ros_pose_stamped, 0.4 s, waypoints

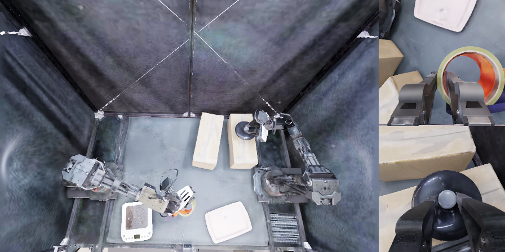R 263 -311 200, 20 72 -67, 96 -27 -1, 25. L -101 -12 170, 18 -47 -86, -58 66 -48, 11. Camera -176 11 1143, 43 -1 -90, 2 -100 2
right_pose: {position: {x: 0.2631, y: -0.3107, z: 0.2004}, orientation: {x: -0.728, y: -0.551, z: -0.324, w: 0.249}}
right_gripper: {position: 0.0246}
left_pose: {position: {x: -0.1006, y: -0.0124, z: 0.1701}, orientation: {x: -0.321, y: 0.910, z: -0.263, w: 0.007}}
left_gripper: {position: 0.0107}

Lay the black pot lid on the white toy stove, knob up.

right_pose: {position: {x: 0.2631, y: -0.3107, z: 0.2004}, orientation: {x: -0.728, y: -0.551, z: -0.323, w: 0.250}}
right_gripper: {position: 0.0000}
left_pose: {position: {x: -0.0571, y: -0.0345, z: 0.1333}, orientation: {x: -0.499, y: 0.842, z: -0.172, w: -0.107}}
left_gripper: {position: 0.0000}
